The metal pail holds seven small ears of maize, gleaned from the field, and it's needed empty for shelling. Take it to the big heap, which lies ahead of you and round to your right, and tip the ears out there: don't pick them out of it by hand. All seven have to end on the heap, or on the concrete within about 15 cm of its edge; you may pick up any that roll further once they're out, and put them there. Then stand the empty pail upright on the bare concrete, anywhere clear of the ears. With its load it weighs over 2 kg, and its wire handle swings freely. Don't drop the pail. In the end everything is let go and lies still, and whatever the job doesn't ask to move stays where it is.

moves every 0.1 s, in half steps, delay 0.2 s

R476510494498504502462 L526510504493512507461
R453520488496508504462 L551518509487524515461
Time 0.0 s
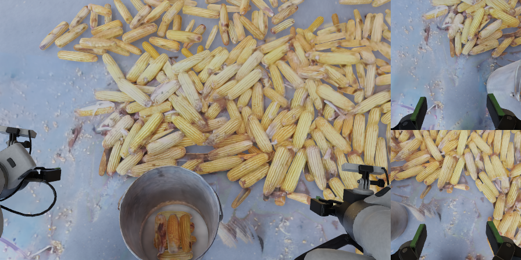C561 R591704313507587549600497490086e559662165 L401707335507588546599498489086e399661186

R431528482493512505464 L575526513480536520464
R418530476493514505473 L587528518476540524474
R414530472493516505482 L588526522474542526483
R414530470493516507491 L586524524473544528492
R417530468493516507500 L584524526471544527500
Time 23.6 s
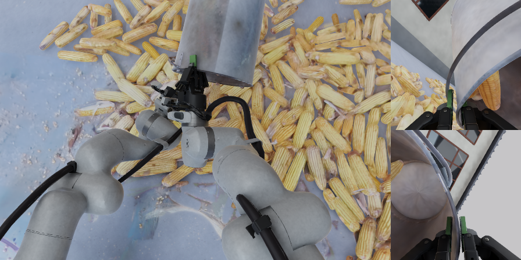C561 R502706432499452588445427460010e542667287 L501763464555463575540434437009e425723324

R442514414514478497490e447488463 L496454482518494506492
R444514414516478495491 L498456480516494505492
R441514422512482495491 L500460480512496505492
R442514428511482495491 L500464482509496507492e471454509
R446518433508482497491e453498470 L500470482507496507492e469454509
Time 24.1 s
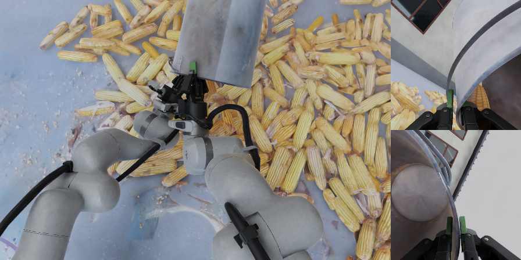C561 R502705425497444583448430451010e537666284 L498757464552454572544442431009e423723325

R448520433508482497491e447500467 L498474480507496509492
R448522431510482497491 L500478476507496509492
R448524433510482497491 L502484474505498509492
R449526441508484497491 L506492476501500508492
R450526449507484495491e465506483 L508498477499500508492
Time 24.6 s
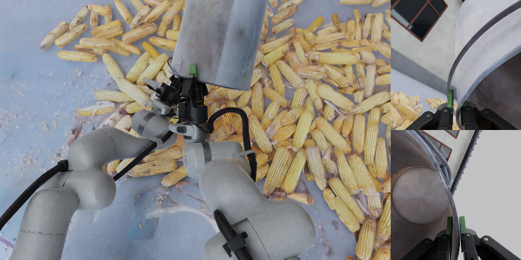C561 R501703421496440580451432446009e533666281 L496752464550450571547447430008e421721326

R450524455505486494492e467506483 L510502479497502508492
R450522457505486492492 L510502479497502506492
R448522459505488492492 L510502479497502506492
R447524461505488492492 L508504481495502506492
R449524463505488492492 L512508481495502506492
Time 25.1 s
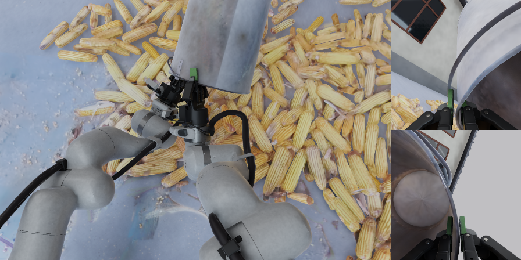C561 R502704419495439579452432445009e531666280 L496751463550449570548449429008e420720326

R460522472503490494492 L516516479492504503493
R473520485501492494492 L522526480490504503492
R477520492498494496493 L526532480490504501492
R478520494496494496492 L528532482490504501492
R478518496496494496492 L528530484492504501492
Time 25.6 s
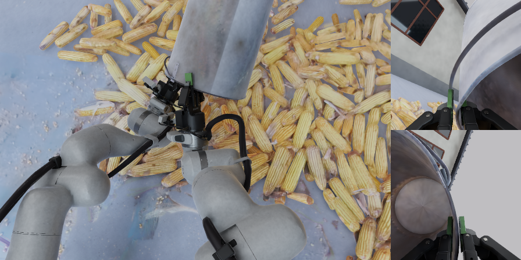C561 R498704415493436577453434441008e529666278 L494748463550449570550451428008e418717326

R478518496496494496492 L528528484492504501492
R478518496496494496492 L528528484492504501492
R478518496496494496492 L528528484492504501492
R476512518480496496492 L530544481476506500492
R472504538464500495492 L534562477460510498492
R473500554448500495492 L537576465444512499492
R472494560440502496492e525450464 L538578455436512498492
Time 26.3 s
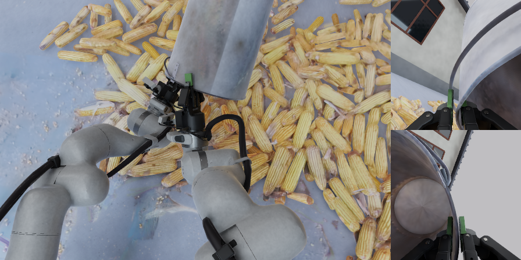C561 R498704415492438578452433443008e529665278 L494749462551451571550450429008e417715327

R475494558438502498492e525456468 L536572441434512500492
R471496552438502500492 L531568431432512500492e465406491
R466498541440504500492 L524558418432512500492e457402486
R461500535442504501492 L518550409432512500492
R458496524442504503492 L511536399434514500492
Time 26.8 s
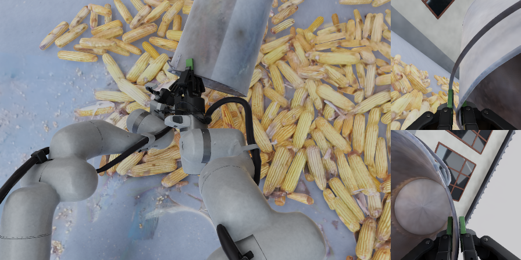C561 R499702427496468595450419470008e534658273 L497760457554475580547430447008e412703326

R456492518442506503492 L508524390434514502492
R457488508445504505492 L505510384438512502492
R456484498449502507492 L499496383440510502492
R456484494459498506492 L497490397450508501492
R455466482459500508492 L494464389452510502492
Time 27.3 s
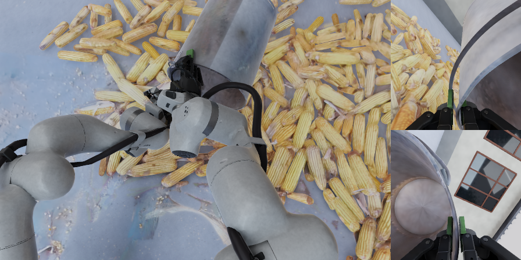C561 R499700432505502600452412504008e538655272 L497764441561506579547417470008e404686322

R456448472459502510492 L491442379449512503492
R459428460459506512492 L488416370451514504492
R458412450459506514492 L482396368453516506493
R457414446466502515492 L481398384459514504493e479394406
R459424444473502514491 L483408398466512503494e475416417
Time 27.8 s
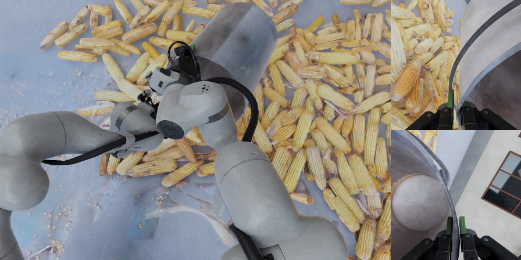C561 R500694431515528595460414532009e541653271 L493758421566532568551415489007e399668312

R461434448477502514491 L488420413470510501494
R462450458483500510491 L498442440476504498494
R464454456483500512491 L497446447476504496494
R466452455485500513491 L497448447476506498494
R465454465489498511491 L503450466482504494494e408538514
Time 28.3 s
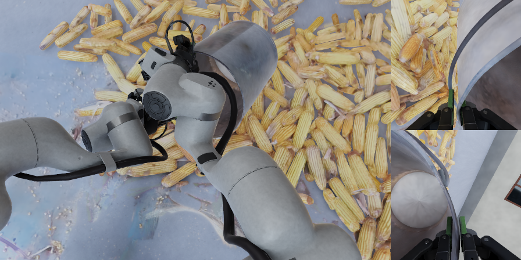C561 R500685424521545587469419550010e544649267 L488745401569549554558419499006e391654298

R465444463489498511491 L503444466483504490494e339666588
R461442468493496511491 L507450487485502487494
R463438460493500513491 L500442474479506488494e370684599
R464430453490502517492 L493436465475510486494
R467428445490506521492 L490436461471514483494
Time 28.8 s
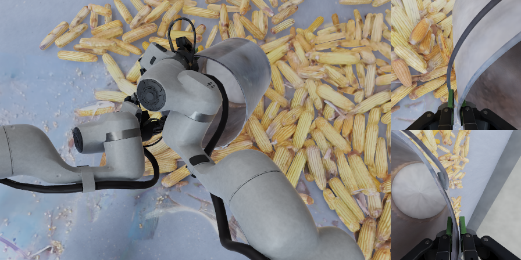C561 R502686418525556579476424561009e545647264 L484741388565561546567426502007e378658298

R468430453492502517492 L498444476476512480494
R473430449494506520492 L497444472476512482494
R475430443494508524492 L495440467475514486493
R478428436492512525492 L488436455479512490493e542424454
R474426451498506524492 L492442475485504491492e544432460
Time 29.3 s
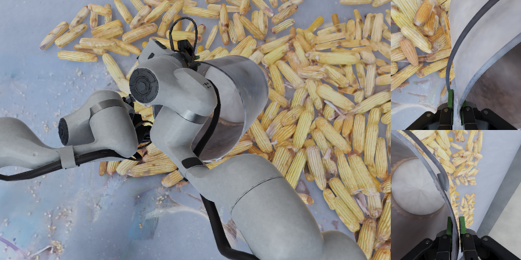C561 R503685410529565570486430570009e546645262 L479736376566568532571430503008e368668302

R469424469504500520492 L498448498491498491492e537448471
R467424487508496517492 L504456518495494491492
R468430495511496515492 L512464527495492489492
R470434497511496513492 L518470526493494485492
R472440499509496513493 L520474524492494483492
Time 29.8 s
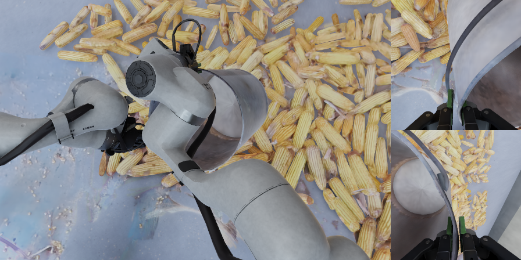C561 R504684403530571564494434575008e547644259 L476731369566571525573432502008e373658295

R476450500509496511494 L520478520490496481492
R482460502507496509494 L520482518488496481493
R484468505507498509494 L521486514490496481493
R484472505505498509494 L521488510490498483493
R484476503505498507494 L520490506490498483493
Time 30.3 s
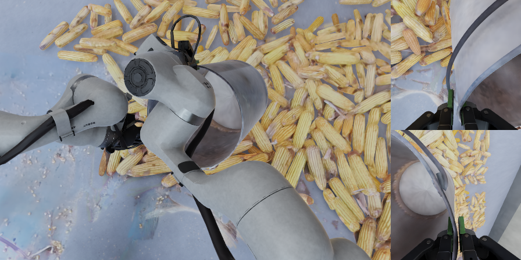C561 R502679403528570566495432574006e547643258 L475729371565571527573432502008e375656294

R484478503505498507494 L520490506489498485493
R484478503505498507494 L520490504489498485493
R484478503505498507494 L520490504489498485493
R490488477512496501494 L537512493496498480493
R494498451518496496494 L554534481502498474493
R496502439521496494494 L561542475507498472493
R498512415525496492494 L566554460509500471493
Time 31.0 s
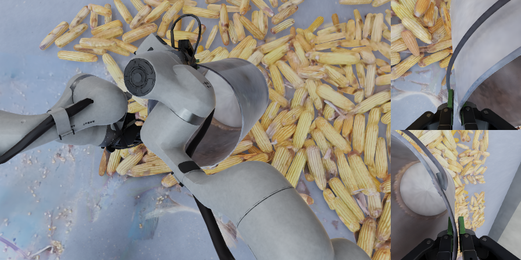C561 R503679402529569567495431573006e548643257 L477730372566569528572431502008e374656294

R499516403527494490494 L567556454513502469493e449536509
R502518396529494491494 L569556452515502469493
R502520390529492489494 L573554450517502469493
R504518386529492489494 L575552451519504470493e485514507
R505520384529492487494 L579550453521504470493e505502507
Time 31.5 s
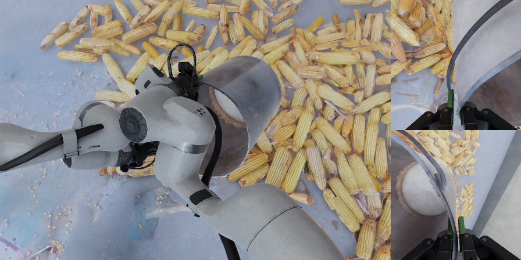C561 R505684391536556574488424563006e553638248 L486741367573558536564423494007e371658294

R501510406523492490494 L566532462513504473493
R503510406523494488494 L572530462513504473493
R505512404525496486494 L575530469515504473493e543492518
R505516398530496485494 L585534472519502472493e558494527
R502510414525496488494 L570524476514502475493
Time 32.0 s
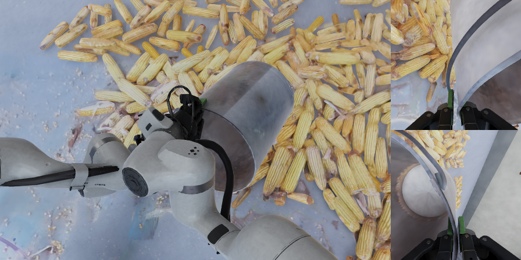C561 R508690377540542581479418553006e559635237 L495752360580544541554418482008e371659295

R502514412523496486494 L573524475514504475493
R500516408526498482494 L576522477517508473493
R499520400530498479494 L586528478521508470493e544544562
R496514415524498482494 L574518481517508473493e535544555
R492522417522500480494 L578522477515512471493
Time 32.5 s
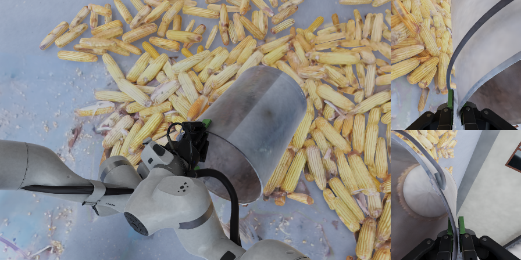C561 R511696366544530585473415544006e562634232 L504760356584532544546416473008e378659299

R488528417522502478494 L581524475515514469493
R484536410524504474495 L585528474517518465493
R468548415523514472494 L571540468513528465493
R453558423519524474494 L555548465509536467493e501616574
R451544447514520481494 L541534474502530474493e499590554
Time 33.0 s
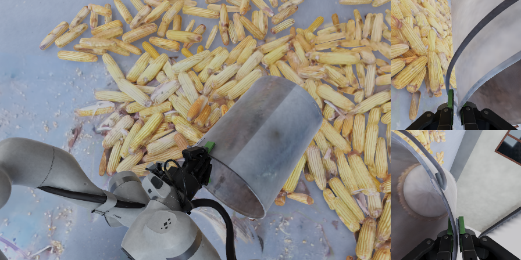C561 R514703350553513584465413535006e559635231 L514769350590516541534416458007e385667309

R448526471505526492494 L518520478494534483493
R451506491500534502494 L500502478486538495493
R462482502497540512495 L488480479484546505493
R471470507494544518494 L478470478483548514492
R485458509492544521494 L474458478480546524492
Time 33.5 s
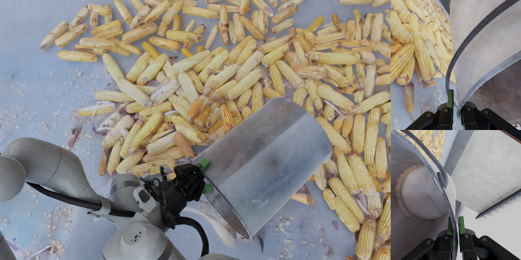C561 R511712343567507574467413538006e547638240 L514777345597508522519416449008e384677315

R499450512488542525494 L474450476479546530492e540394431
R511446513485540527494 L475444472477542536492
R517446512483536531494 L473442467476540540492
R519450508481532532494 L467440461476536544492
R522454504481528534494 L464440455474534544492
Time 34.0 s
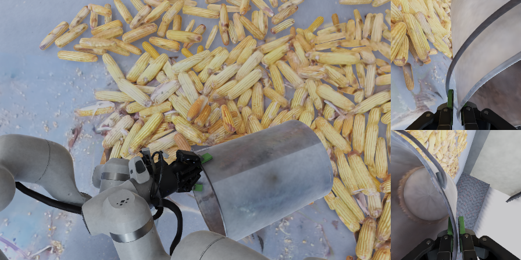C561 R513707345582524552496412547006e543640245 L506772345597524494518415450008e387664306

R522462498479524536494 L457440448472530546492
R523468494478520540494 L451440445472528548492
R519480492480516542494 L441442442471522552492
R515490493480512546494 L433446444473518554492
R511502493483506549494 L427446445475512556492
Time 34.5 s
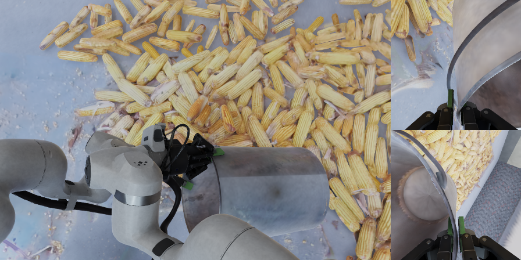C561 R520701344582549530528420553006e548639245 L497762341584546473530417453008e396648290

R507510493485504551494 L423446445475508556492
R500508496491500537494 L446460455480504542492
R499516492493498537494 L446462455482502543493
R497524490494496540494 L444462453482500545493
R497524492495496534494 L454470456483498537493
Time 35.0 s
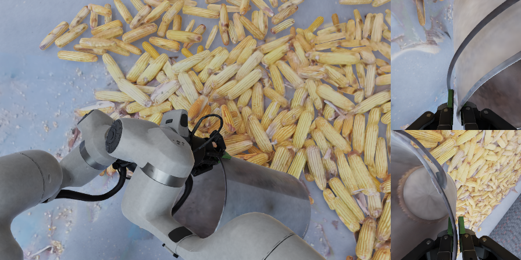C561 R523702341566573518553437556006e555636240 L484753336565566461550425457008e407638272

R493528487497496538494 L448464455484496541493
R492534483496494542494 L442458452484494545493
R491530487499494534494 L452466457485494537493
R488538481498496540494 L448460457486492541493
R482544476498496544494 L442454454486492545493
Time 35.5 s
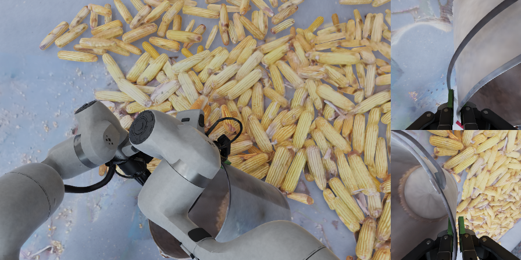C561 R523706339549586515565453559006e561635234 L473747330547577457566437459007e415636258

R484538480499496536494 L453462464487490535493
R480548474500496540494e531500447 L451458465490490539493
R477556470500498544494e535500443 L445454465490488543493
R467572463499498552494 L439452460491488549493e525508446
R462580456499498556494 L437450460493486554493
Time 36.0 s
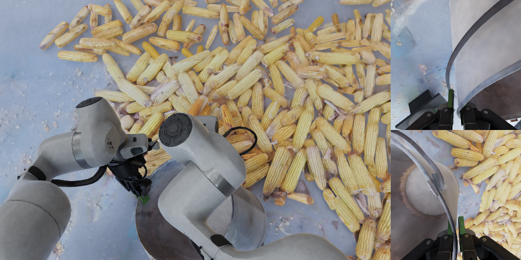C561 R520713336528595514573469561006e568634228 L463742323528585455580453461007e423637246

R471562463500500542494 L458460472495488538493
R473566463500500538494 L470470475495488534493
R471572465501500536494 L472480477495488532493
R471572467499500536494 L476484480495488530493
R471584465499500532494 L480502482494488526493
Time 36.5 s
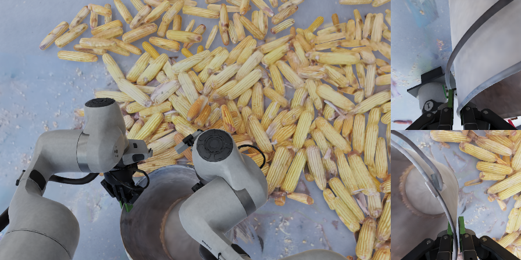C561 R515725331502599514577490563006e573634221 L452737316504589454590477464007e429639236

R473592465497502528494 L485518485494490522493
R477582470498502522494 L489520491495490516493
R482580474496502518494 L496532498495490510493
R486574483497502512494 L501540508498492504493
R489570489497502510494 L503544516500492502493
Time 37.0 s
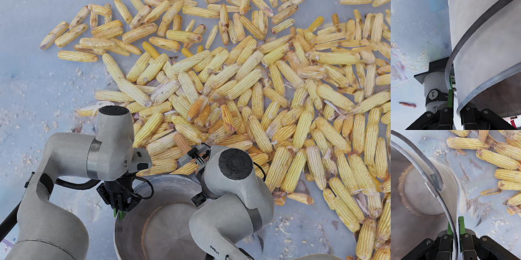C561 R511738327486598514577502564006e575635221 L448739311491587452593491466007e431640234

R489562491497504508494 L504540520500492500493
R491554493497504506494 L506534521498492498493
R493548493498504504494 L508530523498492498493
R493542493498504504494 L508524523498492496493
R497546490496504504494 L510528521498492496493
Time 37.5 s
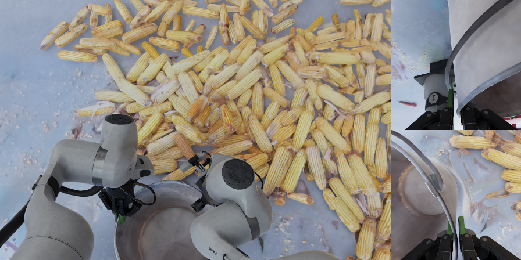C561 R510747327483598514577504564006e573634224 L447746310488587452594494466007e431640235

R499550488494504503494 L512532519500494496493
R501556484494504503494 L514536519500494498493
R502560482494504501494 L517540516500494498493
R504558478492502501494 L517538514498494498493
R504556474492502499494 L517536508498494498493
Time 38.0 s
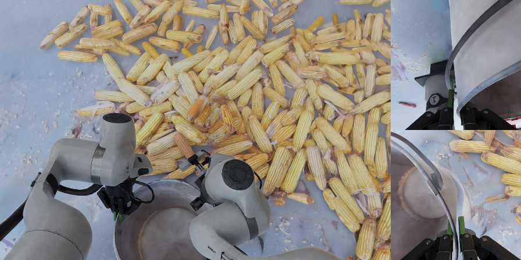C561 R509748329482597516577504564007e572634225 L446747312489587452594494467007e431639237

R505554470490502499494 L518534506498494498494
R505552470490502499494 L518534504498494498494
R505552468490502499494 L518534504498494498494
R505552468490502499494 L518534504498494498494
R505552468490502499494 L518534504498494498494
R505552468490502499494 L518534504498494498494
R505552468490502499540 L518534504498494498540
R505552468490502499540 L518534504498494498540
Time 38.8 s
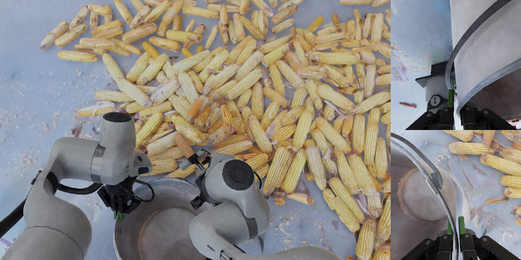C561 R509748330481597517577504564007e572634226 L446747313489587452594494467007e430639239

R505552468490502499540 L518534504498494498539
R509548471490502499531 L512528505498494498530
R511544473492504499523 L506522503498496498521
R510536479492502499515 L500516500498496498512
R507522487496502500506 L496510500
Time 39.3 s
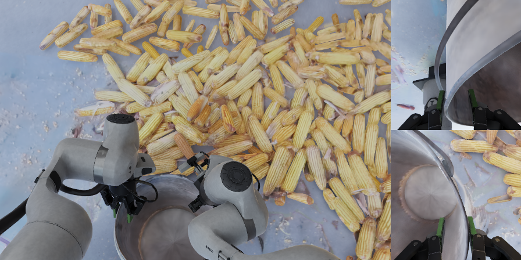C561 R508751328481597515577505564037e571634227 L448750313490587452595493468039e429638241

R506508499 L494504503
R504500504 L493500505
R501496506 L491498505
R501494506 L491496505
R501494506 L492496503
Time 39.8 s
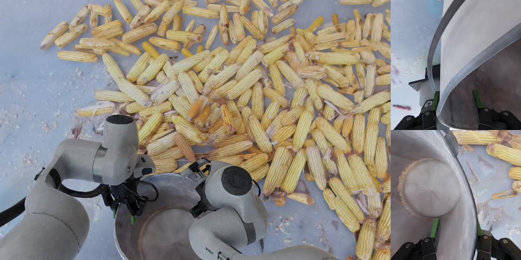C561 R509755325482598512578507563047e571634228 L449752312492587451595491470047e427638243

R502496504 L492496503
R502496504 L492496503
R502488502 L492488501
R500480502 L494482501
R500448502 L494450497
R502420500 L496420496
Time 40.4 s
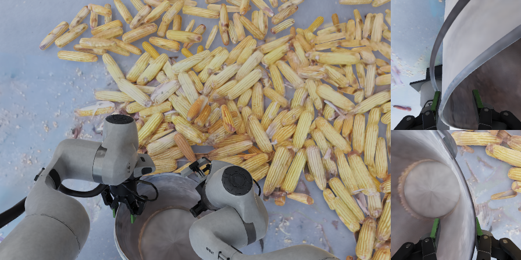C561 R509755325482597513578506563047e571634228 L449752313492587452595492470047e428638243

R512390495 L491388491
R525372492 L487368491
R553368487 L463364491
R578368481 L440368493496504498500
R604378479499502494500 L416374494496504500500
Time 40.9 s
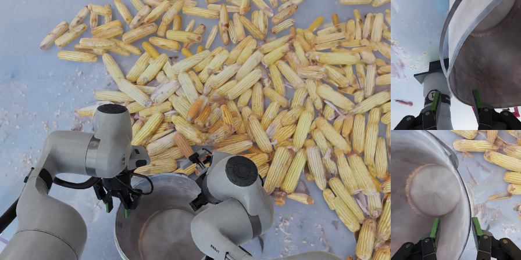C561 R509741327479597513577508564047e576635221 L446738314492588453596494471047e430639236

R618384479499502494500 L402380495494504499500
R592420482499500494500 L428414493494504499500
R560454485499500494500 L459446492494504497500
R533482489499498492500 L483474490494504497500
R521498492497498492500 L493484487492506499500e487494507
